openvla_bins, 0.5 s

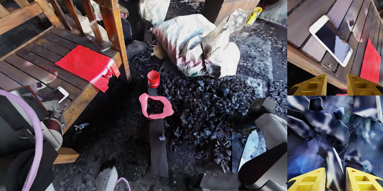R 486 166 597, 25 38 89, 37 81 -46, 20. L -293 48 336, -62 -20 76, -2 -96 -27, 20. Camera 700, -7 -47 -88

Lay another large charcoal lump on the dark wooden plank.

122 111 96 128 128 124 41 128 128 128 128 128 128 55
